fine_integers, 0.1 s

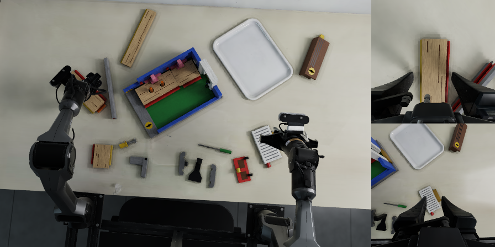R 281 -317 157, 40 0 -92, -2 -100 -1, 37. L 395 351 21, 17 20 -96, 77 -64 0, 92. Camera 127 -26 1315, 14 1 -99, 7 -100 0
28060,-31681,15707,-30704,387,-6436,3697,39463,35106,2103,-27230,-12783,-3738,9245

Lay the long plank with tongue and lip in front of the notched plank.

28058,-31660,15706,-30691,398,-6442,3782,39454,35107,2075,-27229,-12781,-3728,8951
